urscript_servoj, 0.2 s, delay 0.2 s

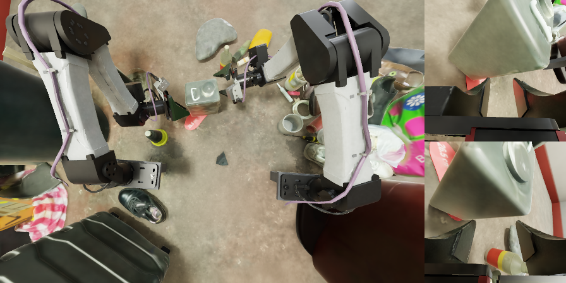R joints 21 159 81 18 -67 -111, 386 22 141, -15 93 -34, 57 36 74, 75. L joints 7 158 35 71 62 7, 262 162 131, 39 -84 -37, -57 -53 62, 41. Camera 67 5 741, 11 5 -99, 7 -100 -4
servoj([0.3699, 2.7795, 1.4079, 0.3112, -1.1754, -1.9288]) # right
rq_move(36) # right
servoj([0.1174, 2.7630, 0.6043, 1.2419, 1.0850, 0.1191]) # left
rq_move(134) # left

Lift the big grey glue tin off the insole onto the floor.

servoj([0.3784, 2.8172, 1.5161, 0.0322, -1.1198, -2.0069]) # right
rq_move(41) # right
servoj([0.0508, 2.7322, 0.5906, 1.1810, 0.9223, 0.1732]) # left
